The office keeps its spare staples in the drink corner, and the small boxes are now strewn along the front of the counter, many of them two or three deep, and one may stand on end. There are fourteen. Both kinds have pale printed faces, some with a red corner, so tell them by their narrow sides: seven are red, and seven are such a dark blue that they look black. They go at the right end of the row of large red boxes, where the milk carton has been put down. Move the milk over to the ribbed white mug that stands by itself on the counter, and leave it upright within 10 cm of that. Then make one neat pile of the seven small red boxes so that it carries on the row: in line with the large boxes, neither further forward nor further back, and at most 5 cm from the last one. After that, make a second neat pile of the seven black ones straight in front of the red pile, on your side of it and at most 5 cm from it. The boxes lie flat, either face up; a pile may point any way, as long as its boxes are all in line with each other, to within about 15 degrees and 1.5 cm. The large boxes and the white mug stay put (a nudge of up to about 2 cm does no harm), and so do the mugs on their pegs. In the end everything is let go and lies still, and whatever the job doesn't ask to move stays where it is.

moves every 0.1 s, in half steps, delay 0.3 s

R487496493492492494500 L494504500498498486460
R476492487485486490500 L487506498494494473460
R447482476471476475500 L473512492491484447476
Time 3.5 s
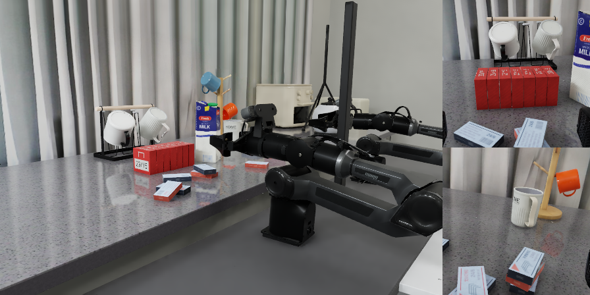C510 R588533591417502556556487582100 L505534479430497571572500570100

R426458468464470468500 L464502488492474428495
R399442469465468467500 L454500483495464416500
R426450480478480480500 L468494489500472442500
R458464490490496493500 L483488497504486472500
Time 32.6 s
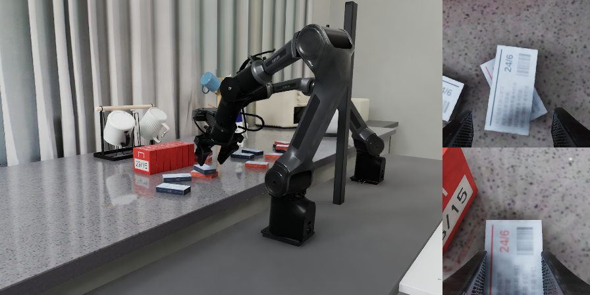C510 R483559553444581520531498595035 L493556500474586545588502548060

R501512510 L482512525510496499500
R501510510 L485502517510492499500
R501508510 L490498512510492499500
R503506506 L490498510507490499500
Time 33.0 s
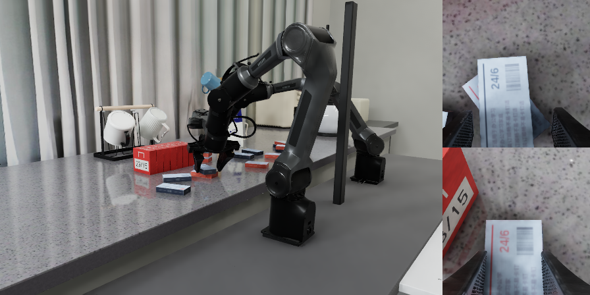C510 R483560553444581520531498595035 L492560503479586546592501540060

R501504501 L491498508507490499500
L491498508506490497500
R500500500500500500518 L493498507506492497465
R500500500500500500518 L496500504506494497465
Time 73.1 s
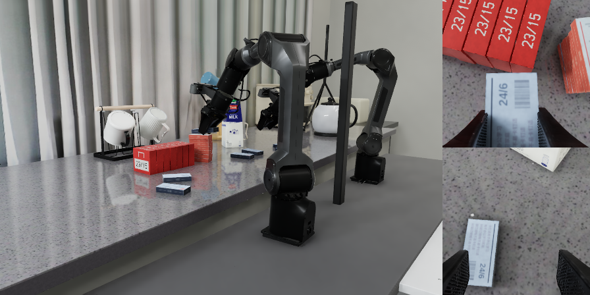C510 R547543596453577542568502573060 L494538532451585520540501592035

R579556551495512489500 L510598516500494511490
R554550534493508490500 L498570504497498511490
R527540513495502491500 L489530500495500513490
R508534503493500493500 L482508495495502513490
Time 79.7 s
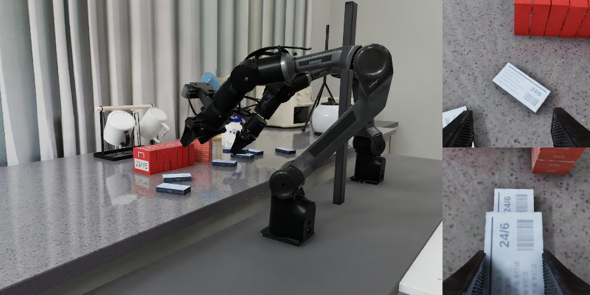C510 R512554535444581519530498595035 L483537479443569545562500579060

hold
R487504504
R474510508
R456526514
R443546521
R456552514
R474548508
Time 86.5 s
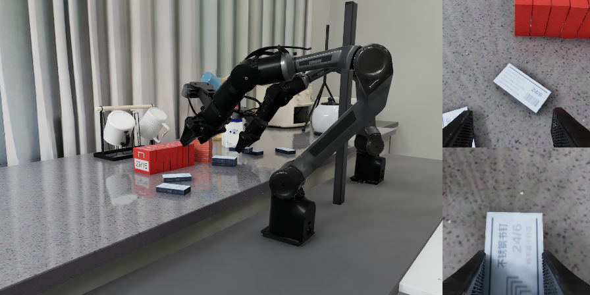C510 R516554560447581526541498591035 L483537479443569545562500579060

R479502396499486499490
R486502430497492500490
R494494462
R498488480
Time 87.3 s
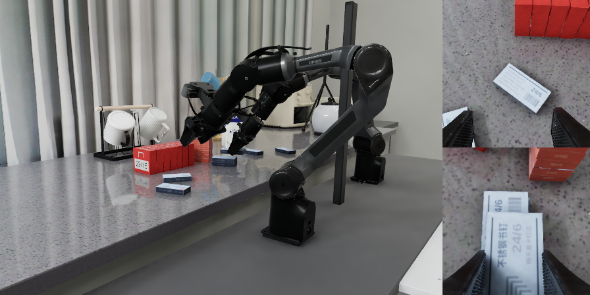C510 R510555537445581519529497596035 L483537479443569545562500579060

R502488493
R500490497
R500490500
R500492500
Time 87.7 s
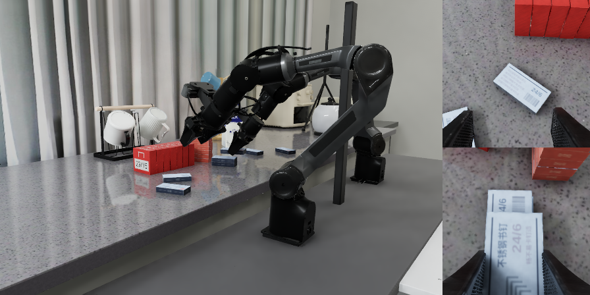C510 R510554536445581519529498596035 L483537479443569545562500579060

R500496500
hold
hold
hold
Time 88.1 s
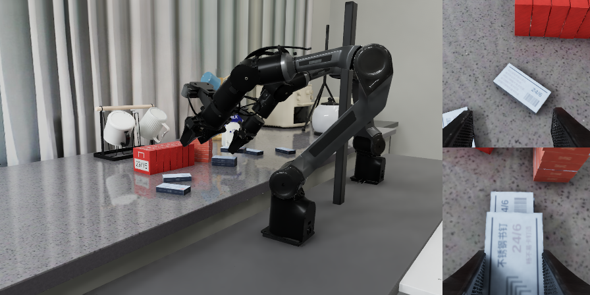C510 R510553536444581518529498596035 L483537479443569545562500579060

R489502503 L504500502500496494500
R479504507 L508500503500490486500
R463516513 L512524510495474466500
R453532520 L514546514489458450500
R464540517 L507562516483440450500
R479538509 L500564511477428458500
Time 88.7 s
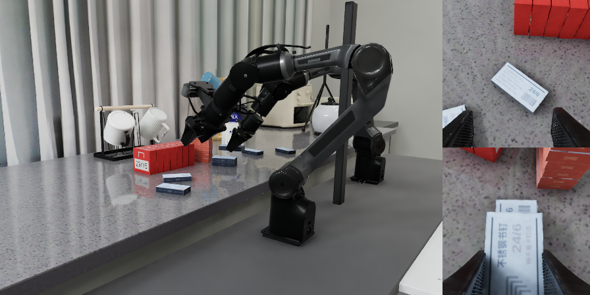C510 R508552535443580518529500596035 L484537481446573543558495581060

R489524503 L488556514478422480500
R491514503 L478548515475420497500
R494510506 L471532522480424516500
R496510504 L468518525482430531500
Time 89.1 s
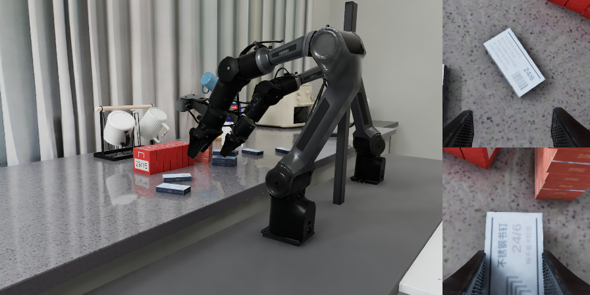C510 R504557537444581518529498596035 L484549487457589514519494598060

R496512504503500500518 L473502515488448534500
R494512506503500500518 L476492501489462532500
R501488504503502500511 L479484481488478525500
R507462502 L481480468487488518500
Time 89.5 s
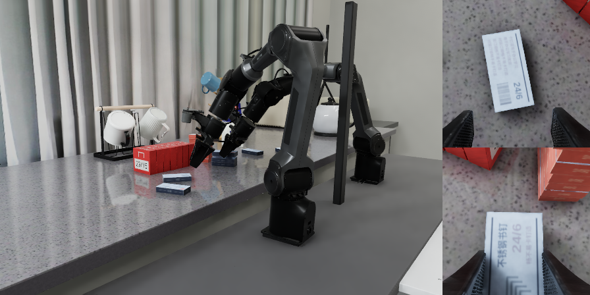C510 R504557537444581518529499596041 L482554496449586496487497599060

R534430515501510499500 L483478461486494514500
R559406527500516500500 L484478460484496512500
R596420555500528500508 L484478460484496512500
R623450579499538499508 L485478459484496512500
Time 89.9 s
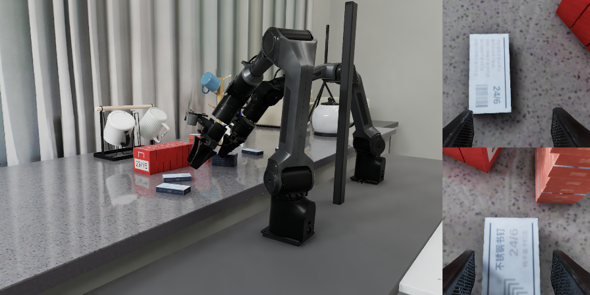C510 R505552539445581521532497595052 L481555499445583493480495598060

R639494600500544497500 L488480464487496510500
R640518612503546497500 L494486473491496505500
R636532619503548497500 L498492480494498503500
R633540622504548496500 L500496489
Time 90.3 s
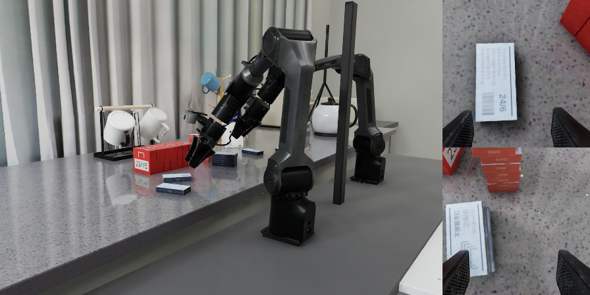C510 R521542548448580528547500588059 L479554497442581489479499598060

R631544621504546496500 L500498494
R633548619506544494500 L500500497
R625548611506540494500
R618548603506538492500
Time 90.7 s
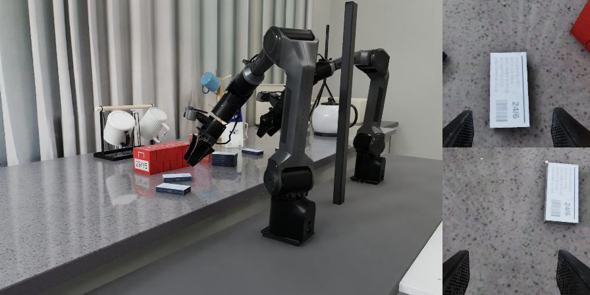C510 R547546570457580541571502570059 L479553494441580487478500598060

R590540580507528490500
R566534558506520489500
R537526533506510489500
R521522519506506489500
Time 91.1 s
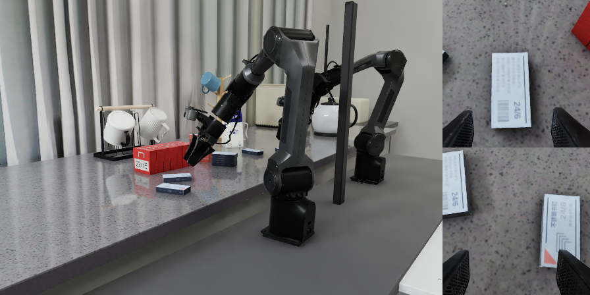C510 R563550584464580548583504556059 L479553494441580487478500598060

R512520513506502486500
R511520512506502486500
R512520510506502486500
R512520510506502486500
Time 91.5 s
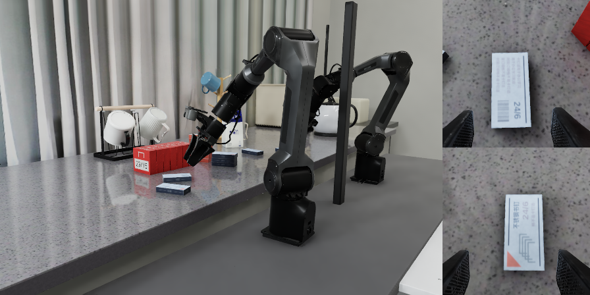C510 R566551587465579549585505553059 L479553494441580487478500598060

R511518509506502486500
R508514506504502490500
R507508504503502492500
R506504503
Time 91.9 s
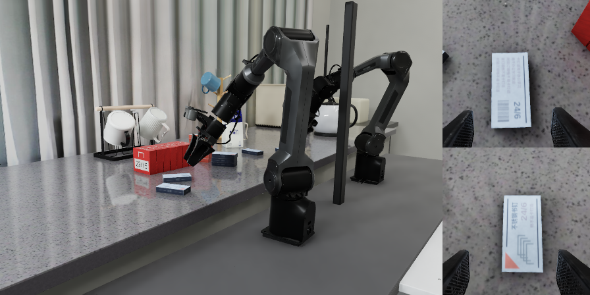C510 R566552587466580550585502553059 L479553494441580487478501598060

R503502500
hold
hold
hold
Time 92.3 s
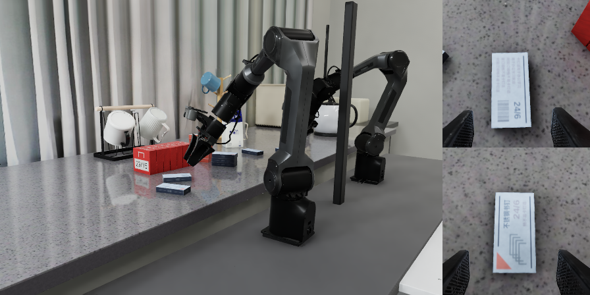C510 R567553588470580552585499552059 L479553494441580487478501598060

L490512496
L480524494
L465546492
L451564492
L456560495
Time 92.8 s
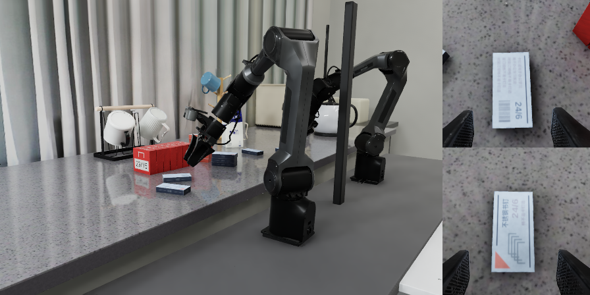C510 R567553588470580552585498552059 L478554493441580486478501598060

L469548499
L484526504
L493514504
L497508503
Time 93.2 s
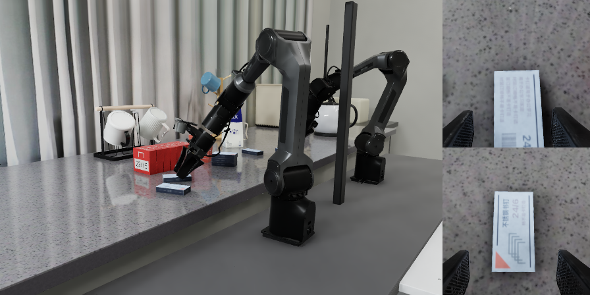C510 R567553588470580552585498552059 L471562491441580486479501598060

L500508503
L500508503501498499466
L501508501501498499466
L501506501501498499481
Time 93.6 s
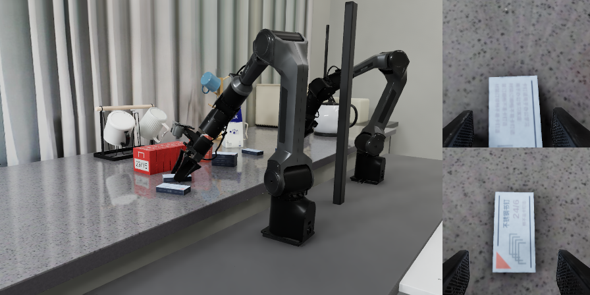C510 R567553588470580552585498552059 L471563491441580487479501598060

L501504501500500500494
L501504501500500500494
L500504500500500500494
L503486503499502499504
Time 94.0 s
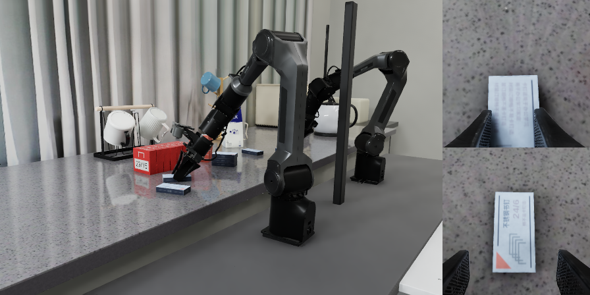C510 R567553588470580552585498552059 L470563492441580487479500598032

L506468506499506499500
L536446541499518499500
L565426574501530501500
L594418607504540502500
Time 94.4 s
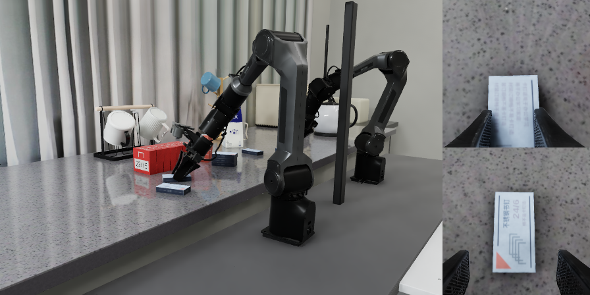C510 R567553588470580552585498552059 L471563492441580487480501598032

L610418622503546500500
L620428629503548500500
L624434633503548500500
L621462628500542500500
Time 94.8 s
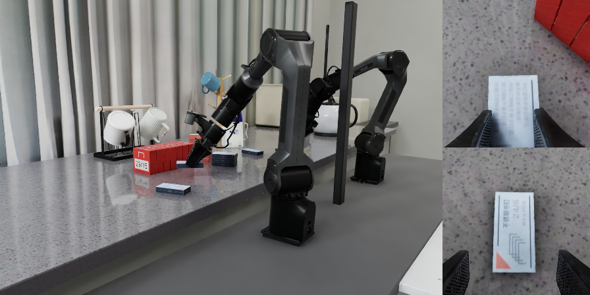C510 R567553588470580552585498552059 L483553507440580499500502600032

L616482622500536500500
L585500590500524500500
L558508561503514500500
L530500532503506500500
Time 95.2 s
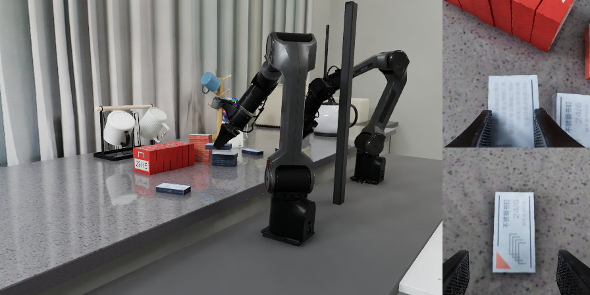C510 R567553588470580552585498552059 L505548531442580514526502596032

L515488516
L507478510507500502500
L506476506508500500500
L506476506506500500500
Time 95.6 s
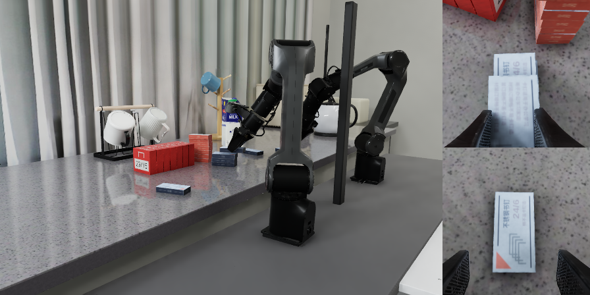C510 R567553588470580552585498552059 L510552536443580515530504595032

L506476506
L504480504
L503486500
L501488499
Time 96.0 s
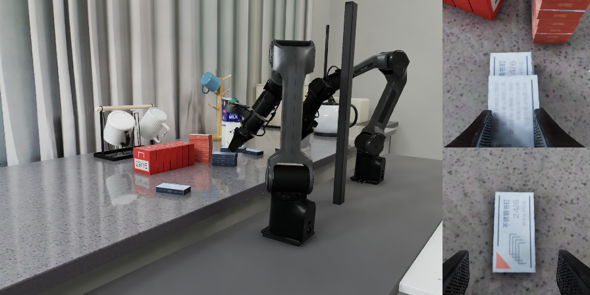C510 R567553588470580552585498552059 L510551536442580515529503596032

L500490500
L500496500
hold
hold
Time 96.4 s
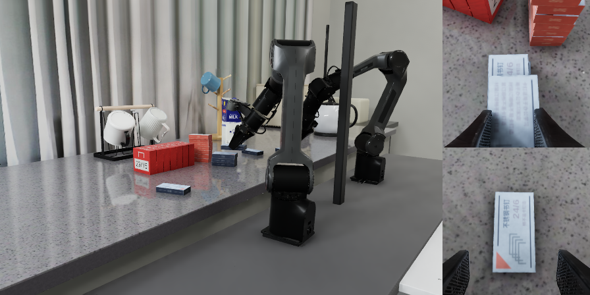C510 R567553588470580552585498552059 L511549536442580516529502596032

hold
R496512510 L490500501
R491524517 L479502504
R481546532500498503500 L462508506
R473564545 L447514511
R476558539 L460522510
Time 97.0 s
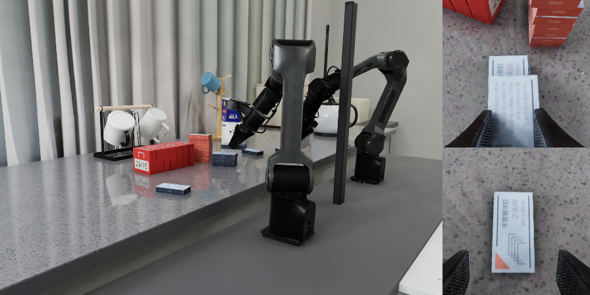C510 R566555589471580552585497552059 L509549536442580516530502595032

R482542528 L477528508
R493522515 L490526507
R500510508 L493522504
R504504504 L494518503
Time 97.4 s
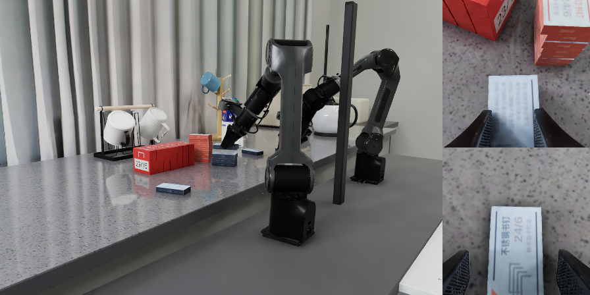C510 R562563595469580552585498553059 L504550537443580517529501596032

R506504503 L494514503
R506504503499502501466 L494514503499500501521
R507504502499502501466 L494514503499500501521
R504502502500502500480 L496512501500500500512
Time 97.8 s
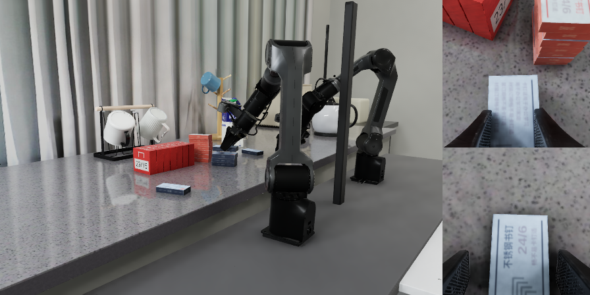C510 R562564595469580552584498554059 L504551537443580517530501595032

R504500502500502500491 L497508500
R503500500500500500491 L497504500
R503500500500500500491
R501482499500498500490 L504480499500504500500
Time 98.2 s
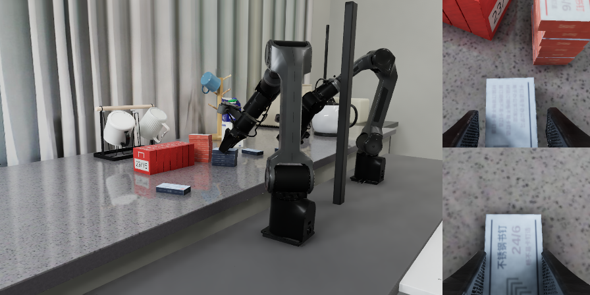C510 R562565596469580552585499553035 L504552538443580518530501595052

R500462497 L510460499501508501500
R475438468500486500490 L496446476497512497500
R448418442500476500490 L480436456496512493500
R419418406499464501490 L450452412492512486509
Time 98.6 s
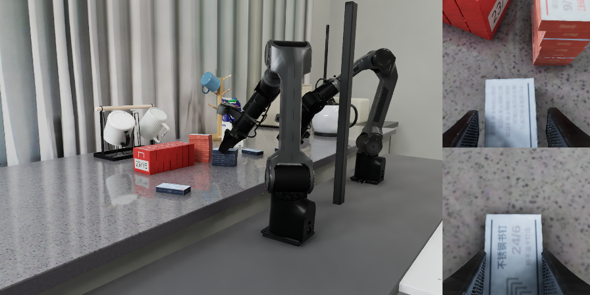C510 R562562595469580551584498554035 L504551537443580518533502595052

R402426386499460501490 L425472378488512481509
R394442374499458501490 L422496354492514480500
R392452369500456500490 L429506353498516480500
R390458367499456501490 L446514353506514486500
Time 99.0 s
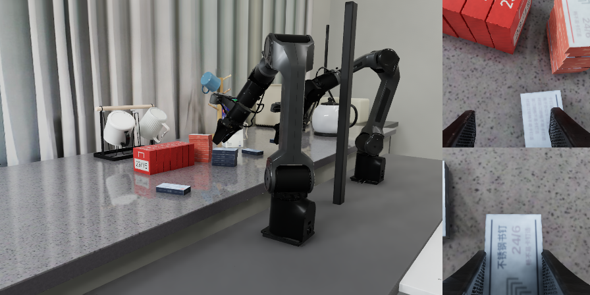C510 R550551581460580545573498568035 L493544521449585515537506593060

R389458366499456501490 L457518356512512489500
R390460364497456503490 L470524358517508498500
R389458363498454504490 L479528362520506506500
R396462370497458506490 L488528377521500516500
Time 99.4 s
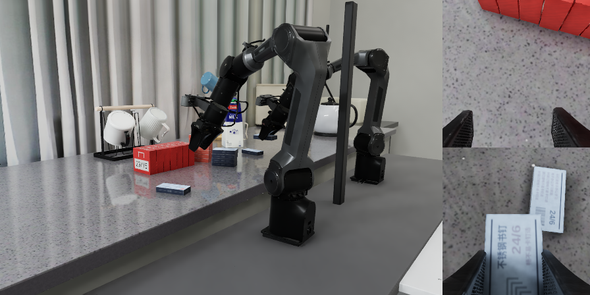C510 R532546561453581535555496583035 L483546491457589516541504591060

R404464376497460506490 L491524392519496523500
R429468405496470507490 L490516432516494523500
R449468429494476508490 L488506462514494520500
R471464455494486511490 L483496494514496514500
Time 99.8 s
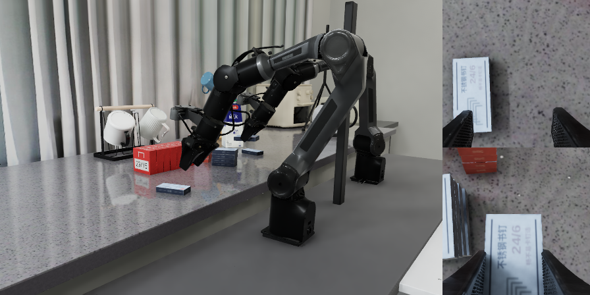C510 R518546544449582526538495592035 L483552467453586519540502592060

R484458471494490511490 L481490509514496512500
R489456477493494513490 L480488519514496509500
R489454480493494513490 L480488522514496506500
R491454479493494513490 L480488522515496505500
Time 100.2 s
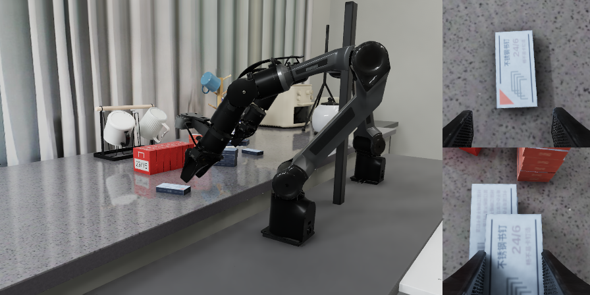C510 R513548537449583523531493595035 L484554460448583519540505592060

R491454479493494513490 L480488522514496506500
R492460483494494511490 L483490519513496505500
R493468487496496510490 L487492512508498503500
R495478491497498508490 L493496507
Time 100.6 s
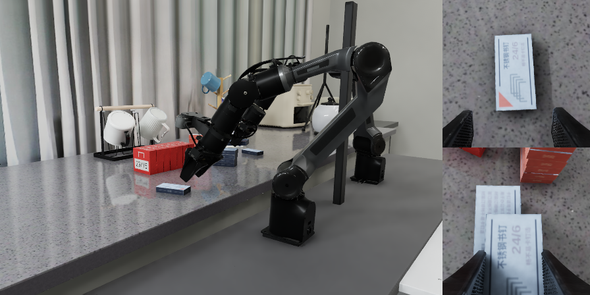C510 R512547536448583521530494595035 L483553461446581521539502592060

R496488496 L496498504
R497494497
hold
hold
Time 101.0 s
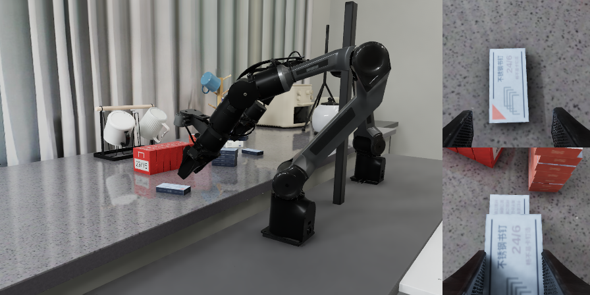C510 R511543535445581519529497596035 L482553463445580523538500592060

hold
hold
R487506507 L490512501
R476512509 L480524505
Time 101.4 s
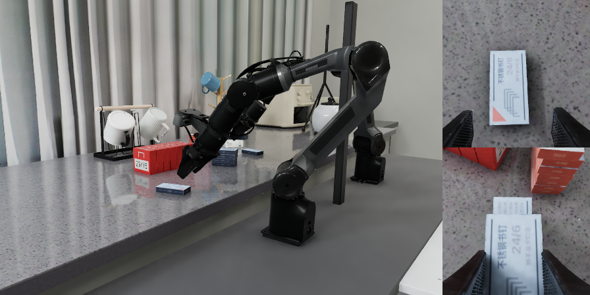C510 R511543535444581519529498596035 L481552463444580523538500592060

R457530516 L464546512
R444548523 L454564516
R458552520 L463560513
R477546514 L473544509
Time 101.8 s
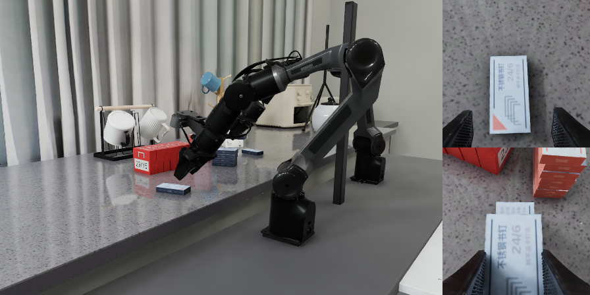C510 R509543535443580518529499596035 L478555464444580524538499592060

R490528507 L489522505
R496516507 L500510503
R500514508 L507504502
R501512510 L510504502
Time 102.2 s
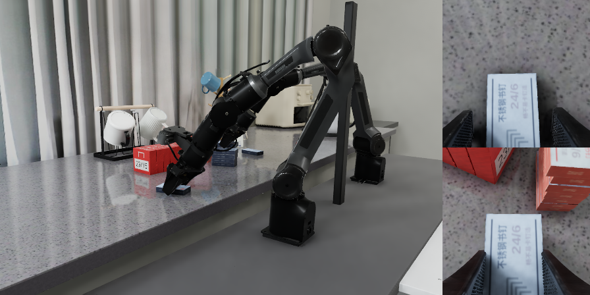C510 R503549536443580518529499596035 L471564466445580523538499593060

R500512508502504496518 L510504502499500499465
R500512508502504496518 L510504502499500499465
R500510508500502497511 L508502500499500499480
R501504507 L506502500500502500491
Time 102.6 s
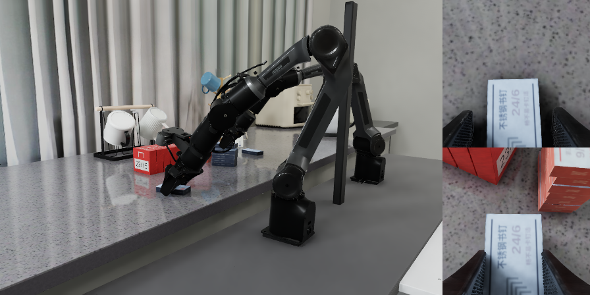C510 R503550536443580518529499596046 L471564466445580523538499593040

R503502506 L506502500500502500491
L504502499499502499491
R504480499501500499500 L506482503
R507458496501502501500 L504462507500502497490
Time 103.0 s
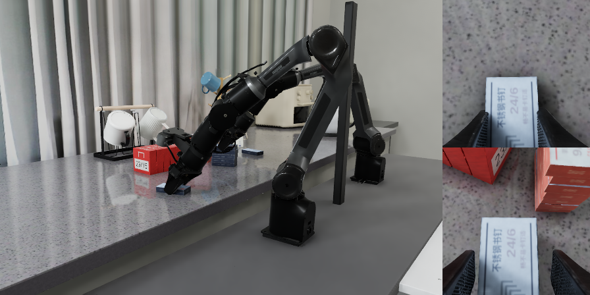C510 R503551537444580519530499596052 L471564466445580523538500592035

R518428522 L509436550500508492490
R529406545500504503500 L511416589502514487490
R546404586498504504508 L525416622499512484490
R559412620497508503508 L538428635493512484490
